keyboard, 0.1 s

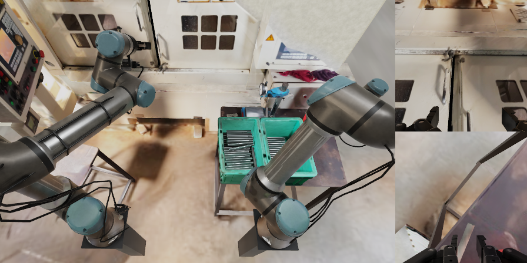R 700 1012 686, -13 99 5, -81 -8 -58, 30. L -254 647 833, 0 63 78, -100 -1 1, 87. Camera 1044, 1 84 54, 100 -1 0

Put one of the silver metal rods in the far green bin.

R> f2 x1
